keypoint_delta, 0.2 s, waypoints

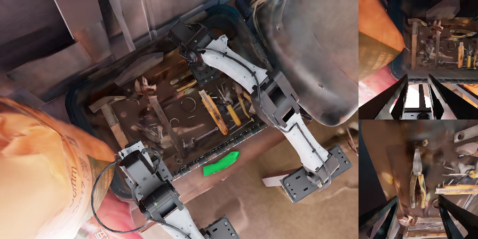R 56 1437 378, 1 100 -1, 51 -1 -86, 80. L -95 1261 63, -21 91 34, 85 0 53, 40. Camera 2222, 0 99 15, 100 0 0

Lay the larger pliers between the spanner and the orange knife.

R497518500497499507501501498 L500500500504500503496500498
